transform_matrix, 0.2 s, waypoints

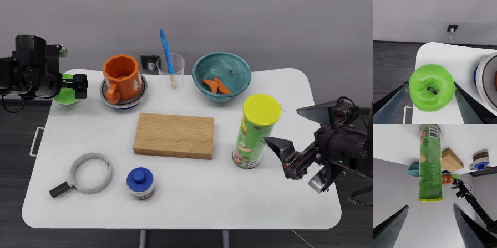R 266 -201 221, 66 55 -51, -64 76 0, 87. L 491 307 45, 54 0 -84, 1 -100 1, 86. Camera -33 -27 708, 53 1 -85, 0 -100 -1
right matrix: -0.390 -0.644 0.658 0.266 -0.333 0.765 0.551 -0.201 -0.858 -0.004 -0.513 0.221; gripper: 0.087
left matrix: 0.840 0.006 0.543 0.491 0.009 -1.000 -0.002 0.307 0.543 0.007 -0.840 0.045; gripper: 0.086

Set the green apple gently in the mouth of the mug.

right matrix: -0.390 -0.644 0.658 0.266 -0.333 0.765 0.551 -0.201 -0.859 -0.004 -0.513 0.221; gripper: 0.088
left matrix: 0.834 -0.001 0.552 0.496 0.003 -1.000 -0.006 0.307 0.552 0.007 -0.834 0.043; gripper: 0.085
